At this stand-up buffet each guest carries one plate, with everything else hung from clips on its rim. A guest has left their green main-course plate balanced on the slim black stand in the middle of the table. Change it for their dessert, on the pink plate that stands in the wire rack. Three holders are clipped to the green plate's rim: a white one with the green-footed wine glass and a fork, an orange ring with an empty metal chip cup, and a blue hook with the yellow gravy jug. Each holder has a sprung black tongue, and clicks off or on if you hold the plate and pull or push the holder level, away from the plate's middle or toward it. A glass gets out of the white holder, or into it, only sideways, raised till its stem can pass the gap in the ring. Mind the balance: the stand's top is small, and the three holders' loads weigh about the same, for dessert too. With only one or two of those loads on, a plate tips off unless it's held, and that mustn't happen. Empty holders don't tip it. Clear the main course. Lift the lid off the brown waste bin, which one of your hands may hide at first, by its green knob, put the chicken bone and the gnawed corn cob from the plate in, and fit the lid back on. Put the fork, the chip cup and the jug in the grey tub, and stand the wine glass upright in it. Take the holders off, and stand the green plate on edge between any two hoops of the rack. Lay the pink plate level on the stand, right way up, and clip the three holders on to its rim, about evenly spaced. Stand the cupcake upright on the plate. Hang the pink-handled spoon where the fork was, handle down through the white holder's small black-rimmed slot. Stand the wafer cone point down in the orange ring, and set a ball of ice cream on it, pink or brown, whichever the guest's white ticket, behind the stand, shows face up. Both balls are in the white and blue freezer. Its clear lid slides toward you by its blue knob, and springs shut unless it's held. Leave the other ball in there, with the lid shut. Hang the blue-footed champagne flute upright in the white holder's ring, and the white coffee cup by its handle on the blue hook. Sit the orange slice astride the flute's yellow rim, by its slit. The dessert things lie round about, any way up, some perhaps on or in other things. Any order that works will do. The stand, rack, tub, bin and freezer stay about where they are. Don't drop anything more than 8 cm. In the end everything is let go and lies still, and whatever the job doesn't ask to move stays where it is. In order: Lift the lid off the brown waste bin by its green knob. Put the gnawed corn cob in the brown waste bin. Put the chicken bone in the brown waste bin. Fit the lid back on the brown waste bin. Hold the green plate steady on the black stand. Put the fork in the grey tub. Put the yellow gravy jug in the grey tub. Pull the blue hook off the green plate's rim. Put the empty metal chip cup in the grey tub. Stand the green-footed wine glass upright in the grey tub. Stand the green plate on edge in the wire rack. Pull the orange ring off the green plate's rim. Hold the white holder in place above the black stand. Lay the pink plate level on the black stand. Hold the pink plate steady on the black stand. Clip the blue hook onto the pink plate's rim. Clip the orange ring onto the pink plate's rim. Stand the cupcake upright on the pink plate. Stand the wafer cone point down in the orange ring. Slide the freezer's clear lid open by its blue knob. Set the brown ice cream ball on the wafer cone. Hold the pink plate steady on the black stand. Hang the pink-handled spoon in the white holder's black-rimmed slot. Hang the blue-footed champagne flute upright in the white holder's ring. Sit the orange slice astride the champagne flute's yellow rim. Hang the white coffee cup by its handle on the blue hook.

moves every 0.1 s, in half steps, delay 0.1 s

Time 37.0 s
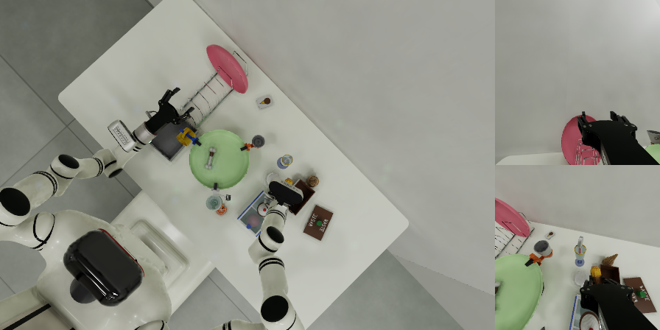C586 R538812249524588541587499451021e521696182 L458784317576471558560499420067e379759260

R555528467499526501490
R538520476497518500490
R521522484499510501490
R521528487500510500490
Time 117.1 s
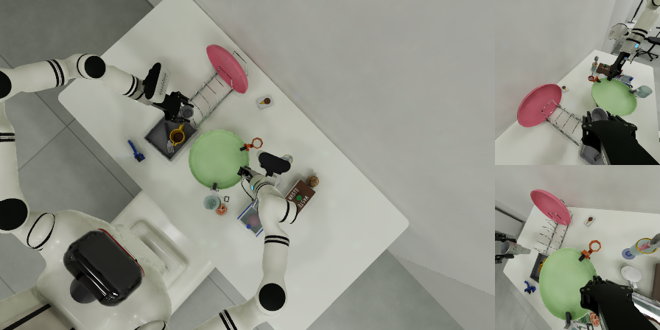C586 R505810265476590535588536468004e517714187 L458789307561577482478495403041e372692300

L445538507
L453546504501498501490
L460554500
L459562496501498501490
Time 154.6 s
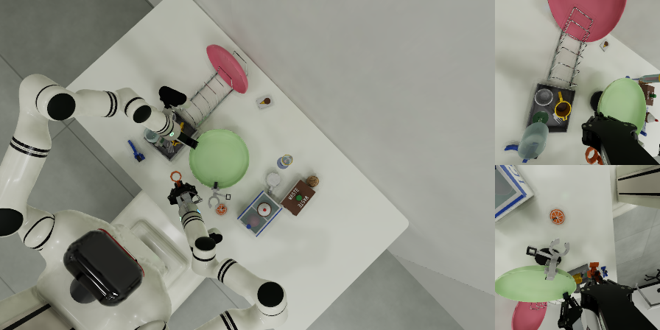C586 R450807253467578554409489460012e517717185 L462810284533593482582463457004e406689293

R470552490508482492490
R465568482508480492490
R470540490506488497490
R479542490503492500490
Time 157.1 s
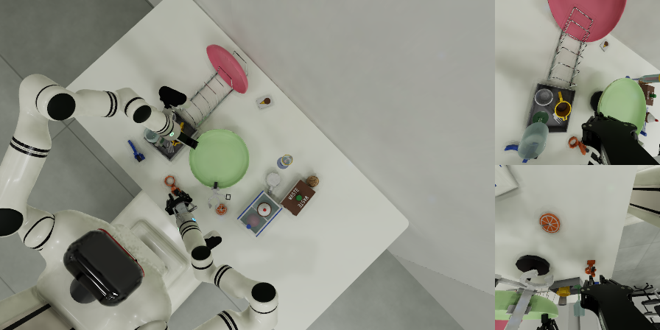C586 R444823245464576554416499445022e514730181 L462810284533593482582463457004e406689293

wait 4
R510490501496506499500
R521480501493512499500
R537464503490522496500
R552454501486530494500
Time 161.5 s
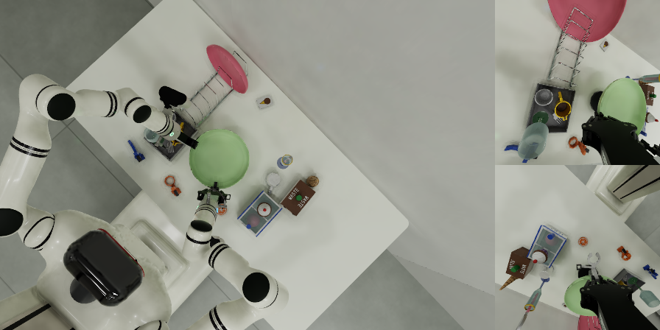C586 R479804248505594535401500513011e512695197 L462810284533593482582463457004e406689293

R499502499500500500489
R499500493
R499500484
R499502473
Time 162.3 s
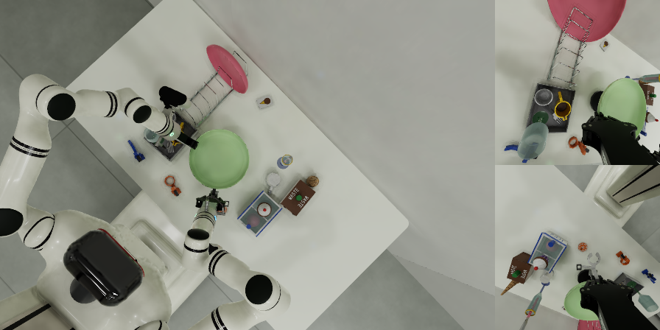C586 R478804243505594534401500513011e514696195 L462810284533593482582463457004e406689293

R500492483
R500494492
R500488492
R500478489
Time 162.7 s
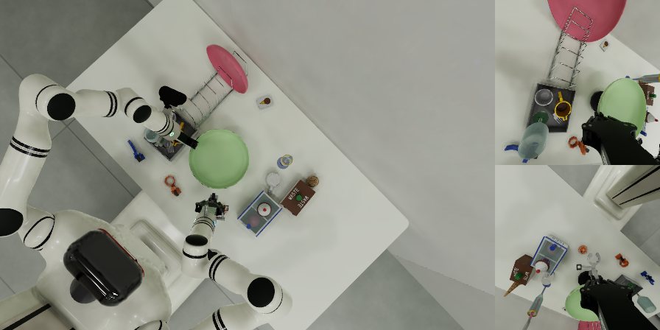C586 R478803239505594534401500513011e514695194 L462810284533593482582463457004e406689293

R501484493
R503492500
R503496503
R501498504
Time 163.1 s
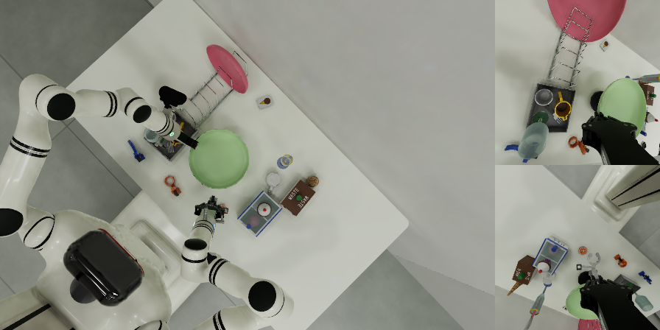C586 R478801237505594534401500513011e515693193 L462810284533593482582463457004e406689293

R501498504
R500498503
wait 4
L500488500
L500476500
L499466510508502497497
L496462518514506494497
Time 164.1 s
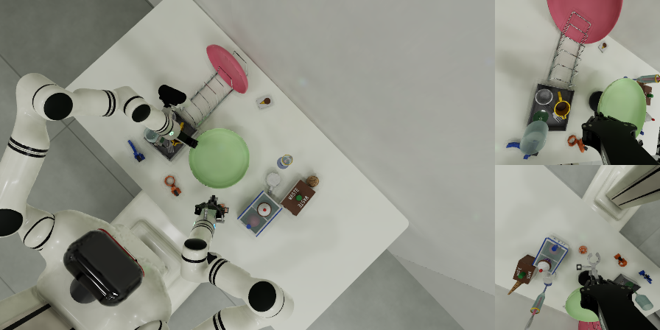C586 R478801238505594534401501513012e515693193 L462807284533593482582463457004e405686292

L496464538524510490497
L496472552533512487497
L494476554535514484497
L494474554535514484497
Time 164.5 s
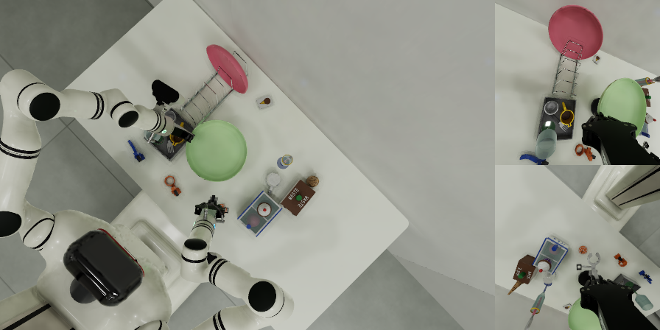C586 R478801238505594534401501513012e515693193 L461800292539592497576466445004e403678291

L493474555535512484497
L494474554535514484497
L494474551535514484497
L494474551535512484497
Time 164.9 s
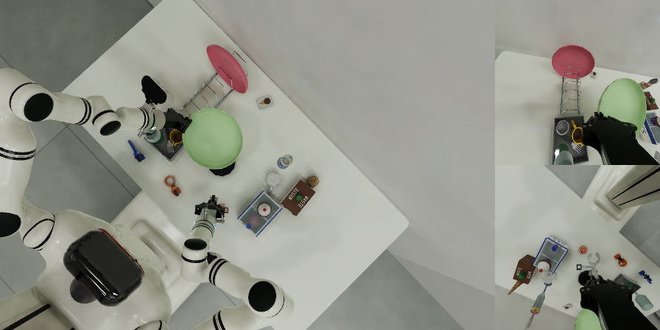C586 R478801238505594534401501513012e515693193 L459795305551584518566475429004e401674290

L494474551534512486497
L493478550534514486497
L492480548534514486497
L490482547531512486497
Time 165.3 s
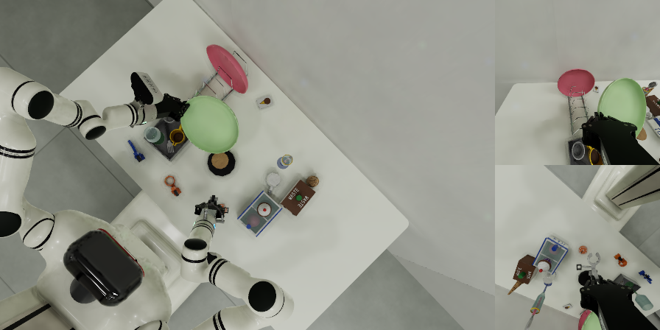C586 R478801238505594534401501513012e515693193 L459789315561573531557487419004e400676291

L492480545531512486497
L490480547534514486497
L492478548534514486497
L490480547533512484497
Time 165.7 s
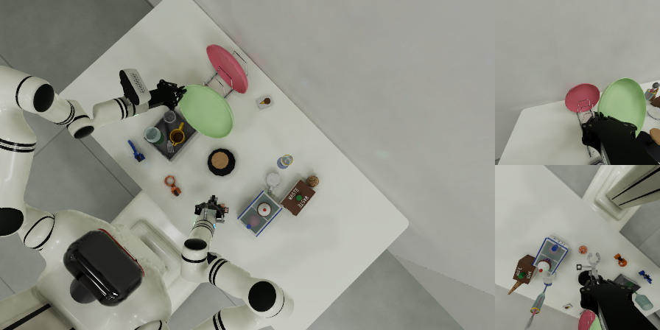C586 R478801238505594534401501513012e515693193 L457783327572555542548504412004e395685296

L492480548533512484497
L490484541530512487497
L493490524520508491497
L497494517516508493497
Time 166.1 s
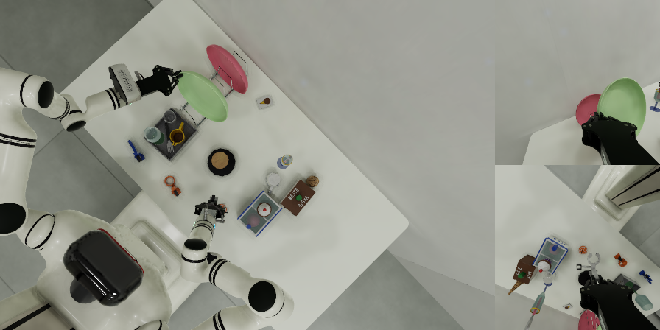C586 R478801238505594534401501513012e515693193 L456779336580539546542518411004e391694299

L499492518516508493497
L496492518516506493497
L497494511511506494497
L497496508510504496497
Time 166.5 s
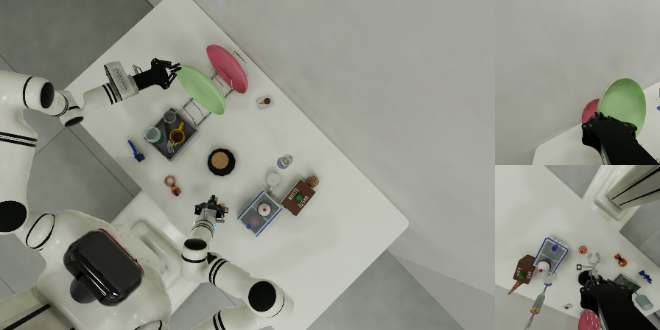C586 R478801238505594534401501513012e515693193 L455777340583531546540525412004e389699299

L499496510508504497497
L499498507507504496497
L500496508508504494497
L500500506507504496497
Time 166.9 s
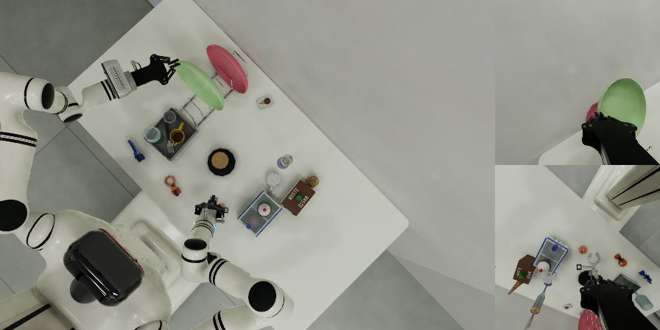C586 R478801238505594534401501513012e515693193 L455776343585525546538530413004e387702300

hold
L501500496
L501500496
L501500496
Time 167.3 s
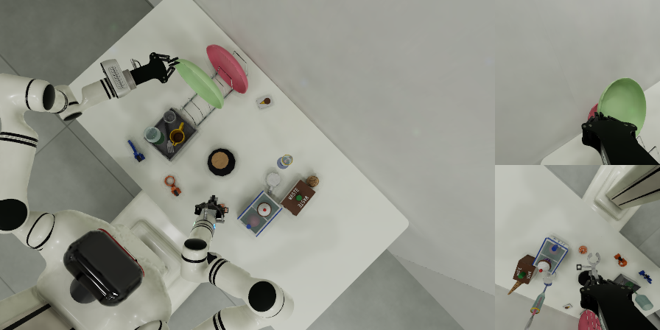C586 R478801238505594534401501513012e515693193 L455775344586523546538532413004e387705299

L501500496
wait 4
L497510494
L496516490501502501497
L492530489
L487540487
L484550484
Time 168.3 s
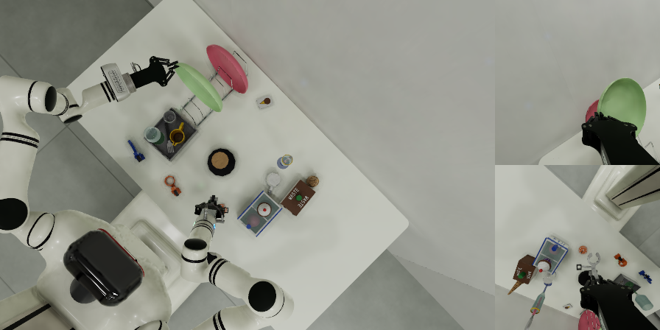C586 R478801238505594534401501513012e515693193 L453781341586523545537533413004e386710299

L487548484
L492546489
L493550493
L494554494
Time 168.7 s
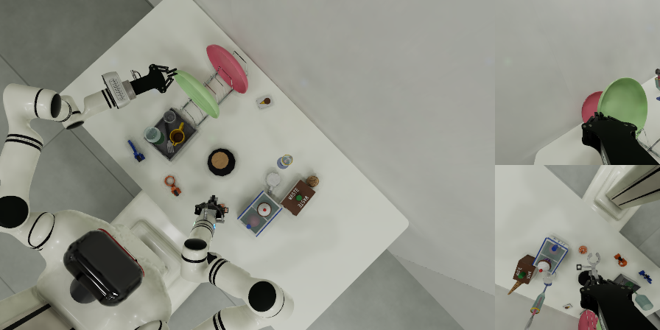C586 R478801238505594534401501513012e515693193 L451788339587522545537533413004e384718297

L493558493
L496550493
L496552493
L497542494
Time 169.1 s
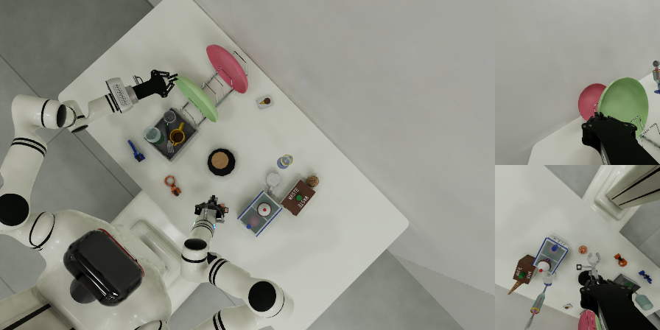C586 R478801238505594534401501513012e515693193 L450800338586523545537533413004e382729293

L497532494
L497520497
L499512499
L500506500500500500514
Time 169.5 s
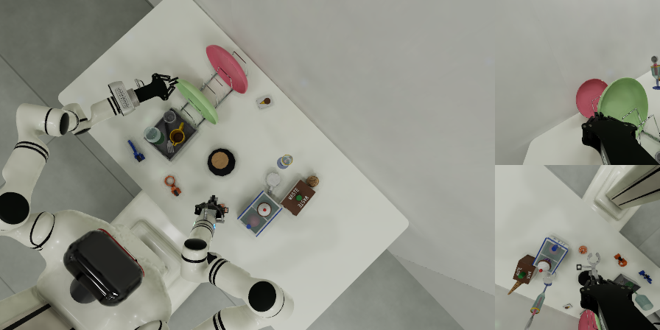C586 R478801238505594534401501513012e515693193 L450804338586523545537533413004e382734290

L500504500500500500512
L500502500500500500509
hold
hold
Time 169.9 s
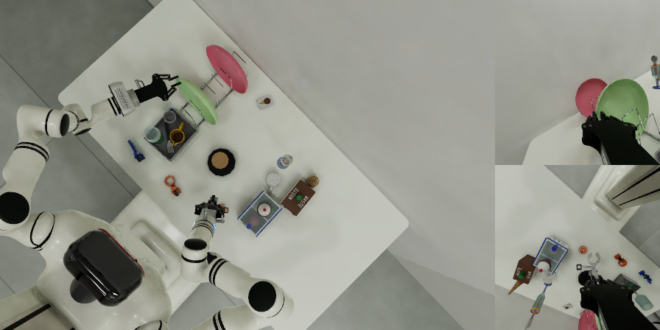C586 R478801238505594534401501513012e515693193 L450805338586523545537533413014e381734290

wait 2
L489498494
L482496490
L477494492
L486496497
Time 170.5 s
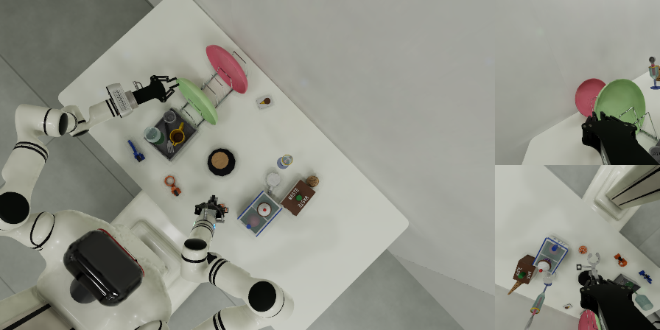C586 R478801238505594534401501513012e515693193 L448804336586523545537532413014e380734290

L487498499
L486496497
L484496496
L484496496
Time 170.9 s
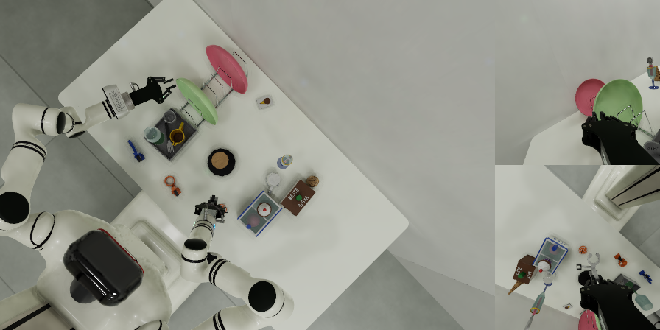C586 R478801238505594534401501513012e515693193 L446804335586523545537532413014e379733291

L484496496
L490498499
L496498501
L496498501
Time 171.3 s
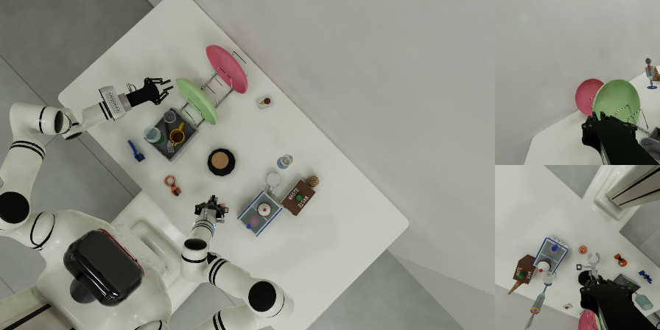C586 R478801238505594534401501513012e515693193 L444803334586523545537532413014e378733291

L497498503
hold
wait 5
L500480500500500506506
L500458500503500511506
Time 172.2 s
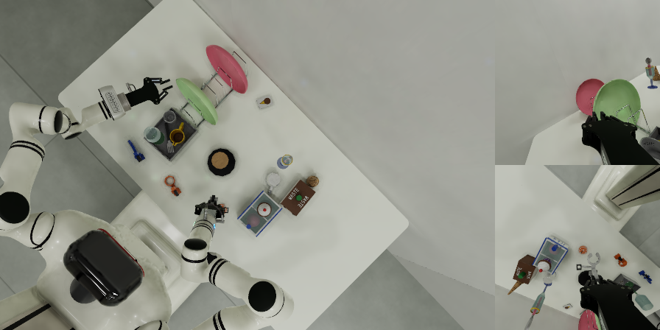C586 R478801238505594534401501513012e515693193 L443803334586524545536533413015e379730292

L513428516507498518500
L523418525510498524500
L542440537509500523500
L552474547506498520500
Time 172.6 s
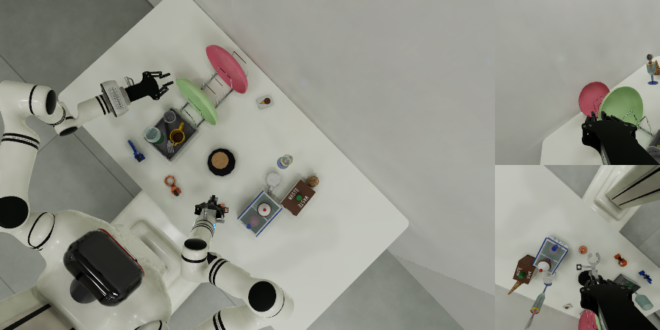C586 R478801238505594534401501513012e515693193 L446791336582534547531542415020e384712299

L555490544504498518500
L558492544506500517500
L559492548507500518500
L562492545507500518500
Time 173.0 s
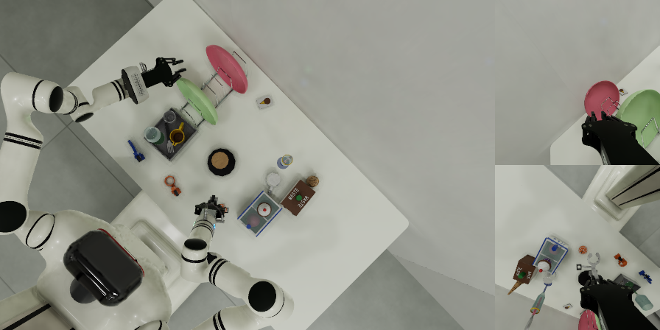C586 R478801238505594534401501513012e515693193 L456789346575544549525549417020e393701298

L542496523504502510500
L537506520503502508500
L535520524501500513500
L542512525503500511500
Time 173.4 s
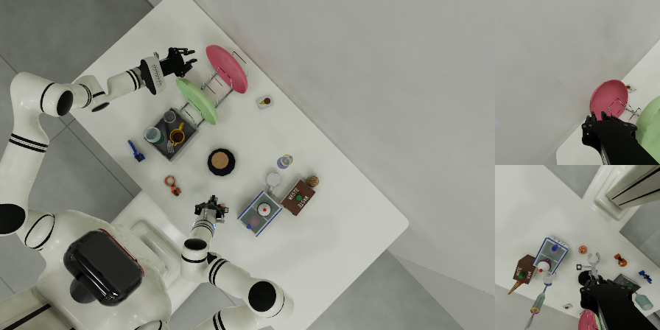C586 R478801238505594534401501513012e515693193 L465789353571549550520555419020e400698296

L534512520503500511500
L528512514501500510500
L523510508501500507500
L517510506
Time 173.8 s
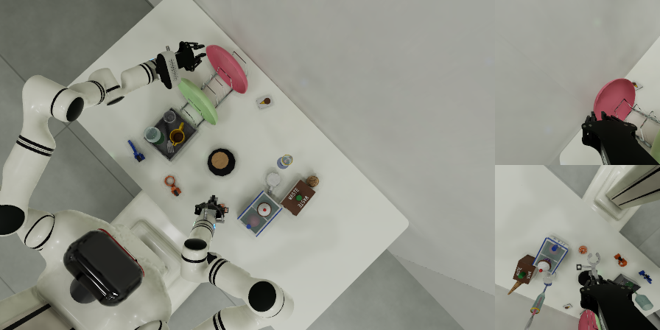C586 R478801238505594534401501513012e515693193 L471791358567553552516558420020e405699294

L514510506500500503500
L511510506500500503500
L513512504501500504500
L513512504500500506500
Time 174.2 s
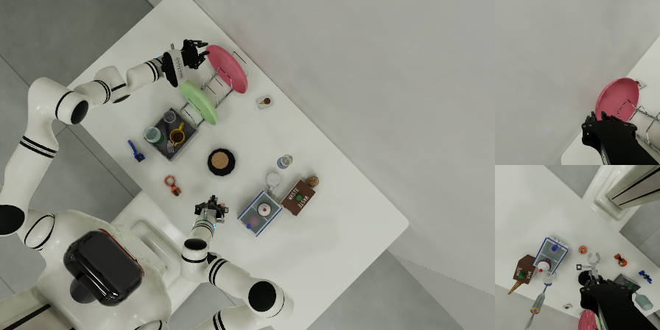C586 R478801238505594534401501513012e515693193 L474793360565554553515559421020e406701293

L511510503
L508502500
L504502496
L501504496
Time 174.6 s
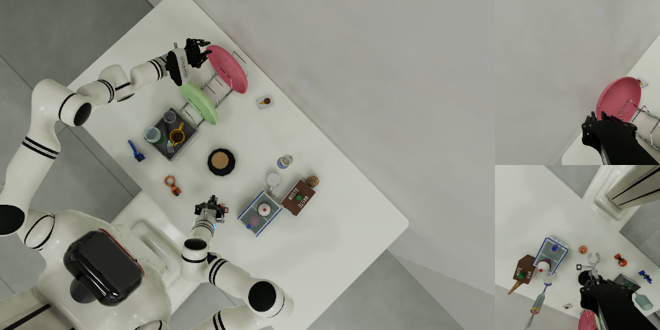C586 R478801238505594534401501513012e515693193 L475794361564555553513560421020e407702293

L501504496
L503504497
L503502497
hold
hold
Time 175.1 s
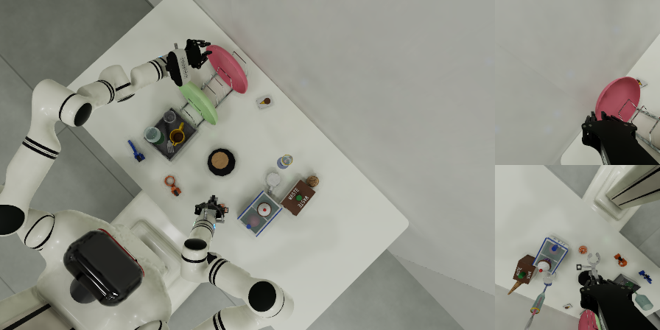C586 R478801238505594534401501513012e515693193 L475794360565556552513559421020e407703292

hold
L508508503
L517514508
L516518510
L514518511
L508514508
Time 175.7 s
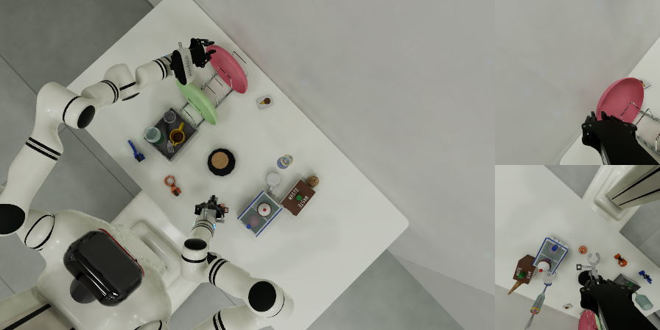C586 R478801238505594534401501513012e515693193 L478796362565555552514559420020e408707292

L504508504
L503506503500502500488
L504506504500502500488
L501506504501500501485
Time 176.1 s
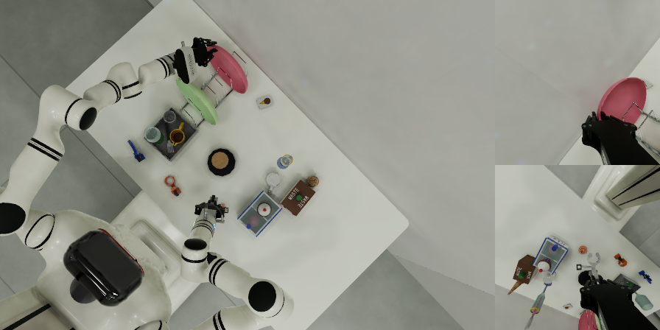C586 R478801238505594534401501513012e515693193 L480798363565555552513559420008e407710292

L499504501501500501492
hold
hold
hold
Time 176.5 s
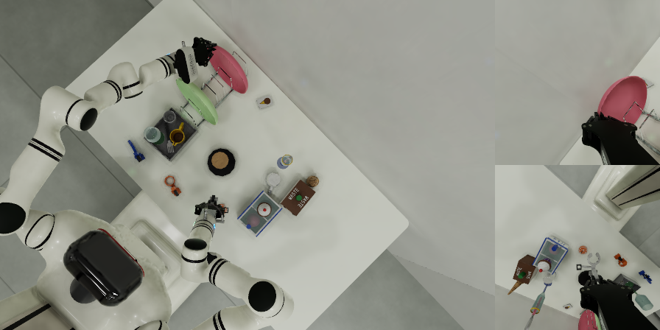C586 R478801238505594534401501513012e515693193 L480798363565555552513559421004e407711292

L501492501
L501484501
L503466506
L504452510
L504446513
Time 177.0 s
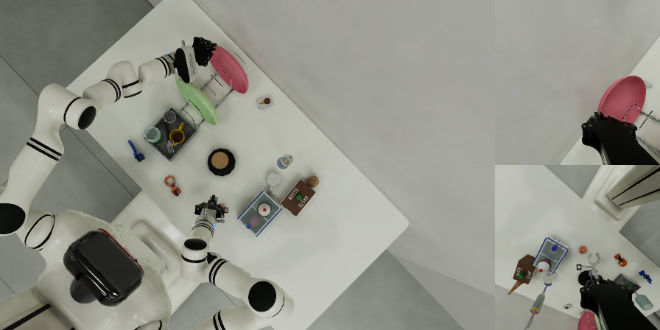C586 R478801238505594534401501513012e515693193 L480795363565556551512559420004e408707292

L504448510
L504448510
L506448508
L507448510
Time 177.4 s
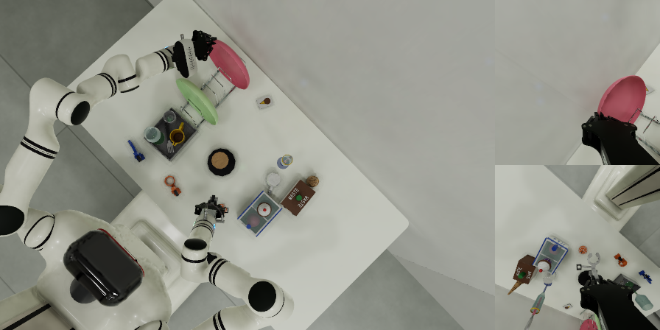C586 R478801238505594534401501513012e515693193 L480785364565556552512559420004e407698293

L508450511
L511450514
L513452516
L514452517
